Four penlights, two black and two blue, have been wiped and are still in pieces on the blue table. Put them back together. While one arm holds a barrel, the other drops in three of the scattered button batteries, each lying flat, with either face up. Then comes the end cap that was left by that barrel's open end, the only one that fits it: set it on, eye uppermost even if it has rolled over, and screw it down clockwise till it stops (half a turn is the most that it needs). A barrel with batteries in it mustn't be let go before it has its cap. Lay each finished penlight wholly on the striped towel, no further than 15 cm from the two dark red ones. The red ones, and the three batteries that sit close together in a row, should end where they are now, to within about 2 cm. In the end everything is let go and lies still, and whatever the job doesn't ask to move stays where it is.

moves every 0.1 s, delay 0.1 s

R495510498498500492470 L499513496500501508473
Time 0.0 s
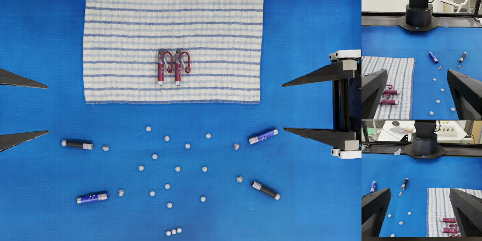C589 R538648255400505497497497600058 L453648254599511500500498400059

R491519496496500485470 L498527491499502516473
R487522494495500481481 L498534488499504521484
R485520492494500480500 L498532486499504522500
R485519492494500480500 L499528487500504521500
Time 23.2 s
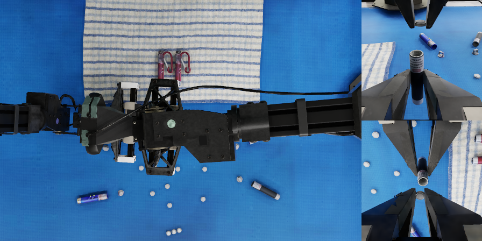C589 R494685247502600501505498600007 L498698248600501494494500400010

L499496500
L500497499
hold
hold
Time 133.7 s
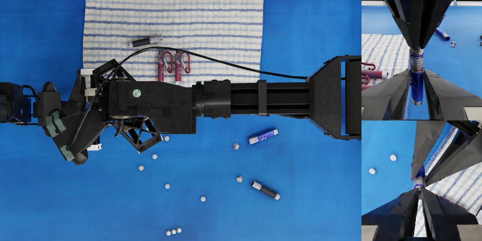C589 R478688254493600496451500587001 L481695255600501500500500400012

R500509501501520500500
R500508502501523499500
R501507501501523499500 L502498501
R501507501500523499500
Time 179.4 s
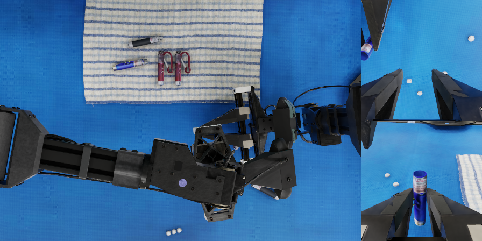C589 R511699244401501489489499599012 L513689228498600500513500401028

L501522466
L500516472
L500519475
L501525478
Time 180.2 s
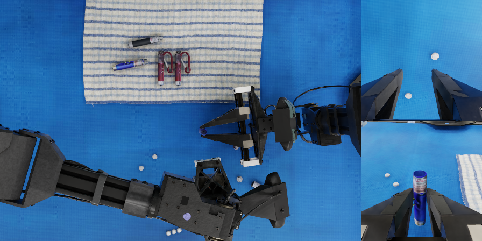C589 R511699244401501489489499599012 L514704214499600500513500401028

L497521490
L497518492
L497514492
L496513494
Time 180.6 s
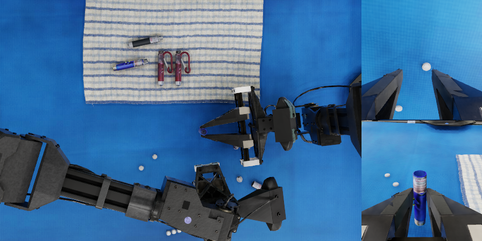C589 R511699244401501489489499599012 L514710211499600500513500401028

L496510495
L497511497
L496511497
L497511497
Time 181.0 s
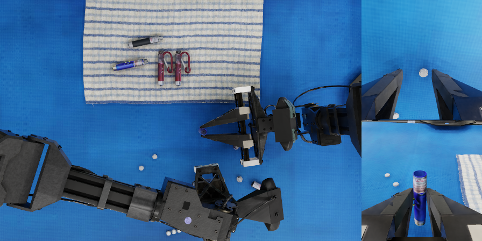C589 R511699244401501489489499599012 L514713211500600500513500401028

L496509496
L496506497
L497503497
L496503497
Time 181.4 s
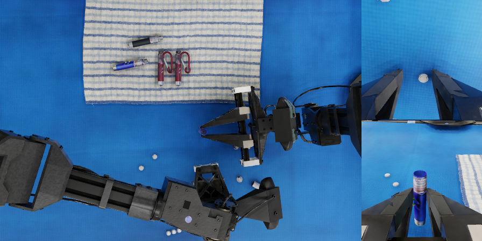C589 R511699244401501489489499599012 L514714211500600500513500401028

L496503498
L497503497
L497503497
L496503497
L496503497
L496503498500501501479
L497503497500501500479
L497502500501500501489
L496503502
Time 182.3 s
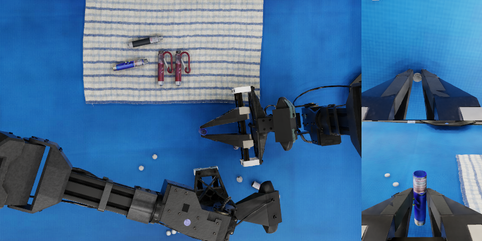C589 R511699244401501489489499599012 L514715209500600499513499401007

L497502503
L497503502
L498482510
L498461516
L500449530
L507438543499500496500
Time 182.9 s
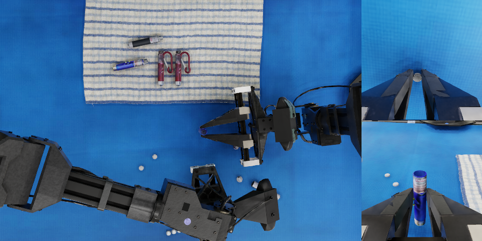C589 R511699244401501489489499599012 L512712212495600501512502401007

L509436551498499495500
L505442554499499497500
L503456548
L502466539
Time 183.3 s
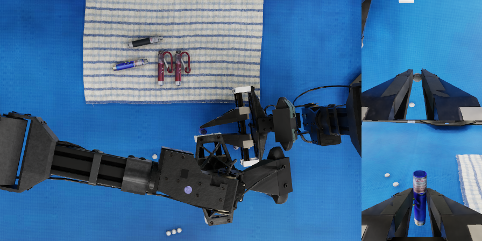C589 R511699244401501489489499599012 L513696228496600500512501401007

L502473529499500497500
L502478521500500497500
L501484518
L501490515
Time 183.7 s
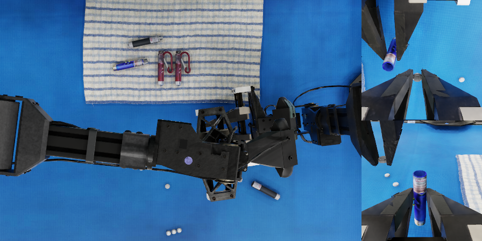C589 R511699244401501489489499599012 L513692237496600500513500401007

L501491514
L501491513
L501491512499500497500
L501491510
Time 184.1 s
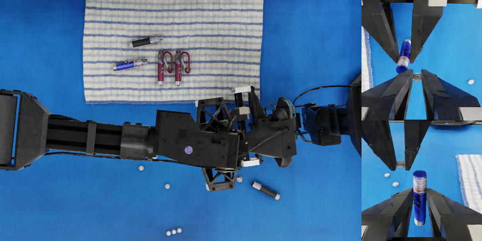C589 R511699244401501489489499599012 L513693241496600500512501401007

L501490511500499497500
L501491510
L501489507
L501488505
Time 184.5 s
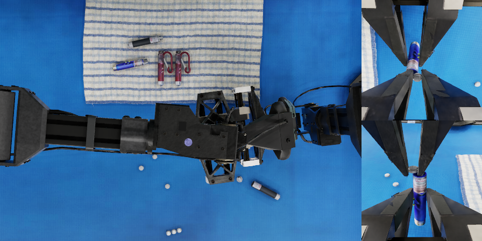C589 R511699244401501489489499599012 L513694243496600500513500401007

L501487503499500497500
L501487503
L501487504
L501487503
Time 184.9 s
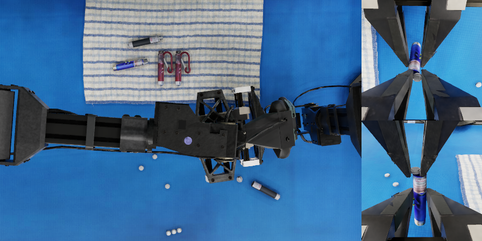C589 R511699244401501489489499599012 L513694244497600500513500401007

L501489502
L501495502
L500498500
hold
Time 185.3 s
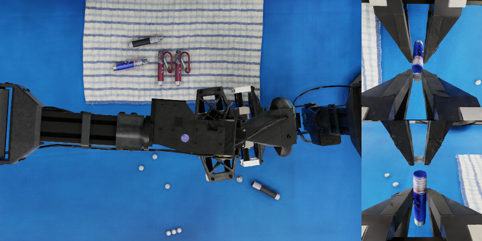C589 R511699244401501489489499599012 L513691245499600500513500401007

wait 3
L500503500
L500506501
L499508500
L500506500
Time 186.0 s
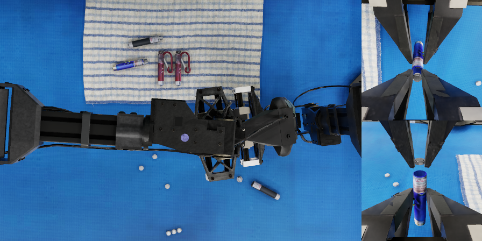C589 R511699244401501489489499599012 L513692245499600499513500401007

L500503500
hold
hold
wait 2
L500501499500501500522
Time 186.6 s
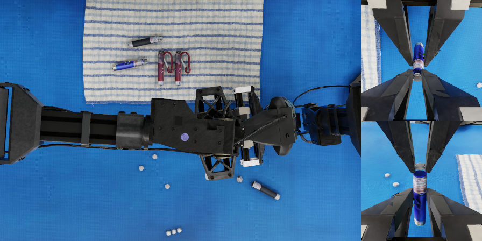C589 R511699244401501489489499599012 L513693245499600499513500401007

L499501500500500500522
L500501499500500500513
hold
L500489494
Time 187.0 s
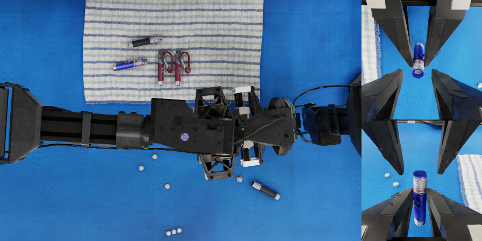C589 R511699244401501489489499599012 L513693245499600499513500401028

L500479489500498499500
R497499515500504500490 L500481478499496498500
R493498529500507500490 L500488471499495497500
R490498538500509500490 L499493466498496497500
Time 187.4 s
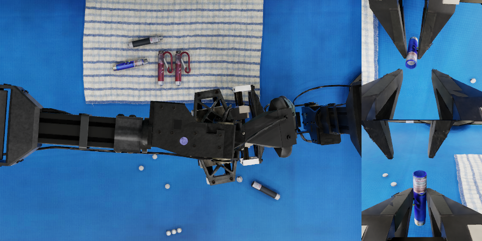C589 R510699246400501491491499600012 L513690242499600499517499402028

R488497542500510500490 L499494465498496497500
R487495541500510501490 L498497466498496498500
R487493539500509502490 L498497469498495498500
R487493540500509502490 L500500468498494497500
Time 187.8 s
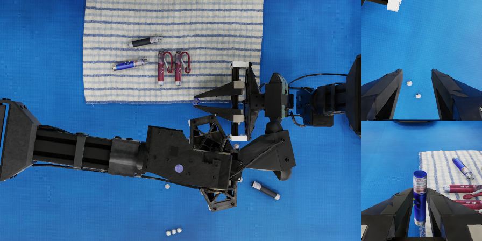C589 R507700260400503503503499600012 L513688232501600497523497403028

R487492540500510502490 L502502469498493497500
R487492540500510502490 L502503469498493497500
R487492541500510502490 L509509480497492497500
R487492542500510502490 L515515490497490496500
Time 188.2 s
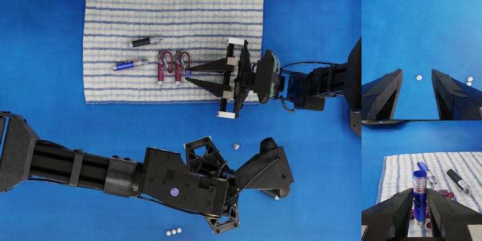C589 R503700274401503514514499599012 L514688222506600495532493406028

R487491541500509502490 L519520498497490497500
R487492541500510502490 L519523509498491498500
R486491541500510502490 L519523517498492499500
R487493541500510501490 L519522520499493499500
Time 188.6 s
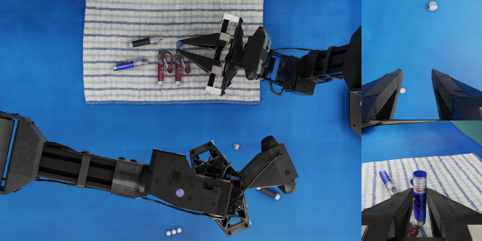C589 R499699288403502526526499597012 L519692222511599492541489410028

R491494527500506501490 L521524524498492499500
R495496513 L523525526498491498500
R496496504 L524527526498491498500
R496496501 L522526525498492498500
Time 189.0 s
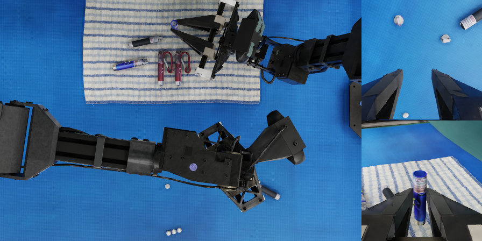C589 R497698296406503533533500595012 L525698230514599491549485414028

R497496501 L517523519498494499500
R498497501 L511523511499496500500
R499497500 L506524505
R499498500 L504522502
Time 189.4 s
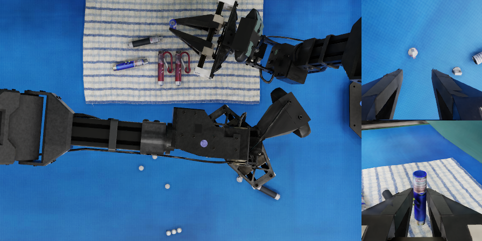C589 R496698296406502533533500595012 L530703237517598491555483418028

R499498500 L503522502
R500498500 L501521502
R499498500 L500519501
L499520502
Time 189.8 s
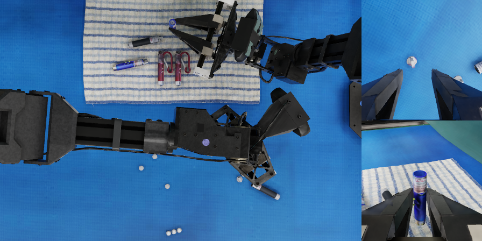C589 R496698296405502533533500595012 L531707237518598490555482418028

L498521502
L498522502
R499498499 L498519502
L497517501
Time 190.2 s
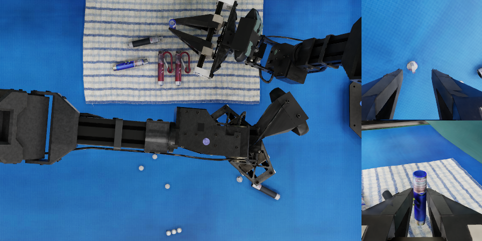C589 R496698296405502533533500595012 L532709237518598490555482418028

L498513501
L498513501
L498511501
L498512501
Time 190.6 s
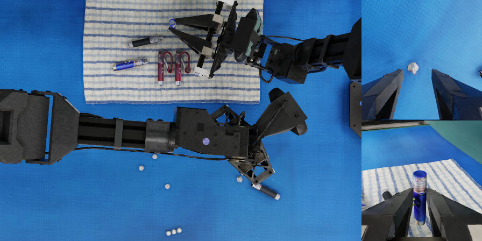C589 R496698296405502533533500595012 L531710237518598490555482419028

L499509502
L499506502
hold
hold
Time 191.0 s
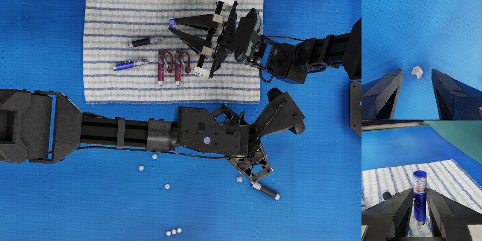C589 R496698296405502533533500595012 L531713237516598491555483418028

hold
hold
L501499499500500499472
L500500498500500500472
L500500500500500500485
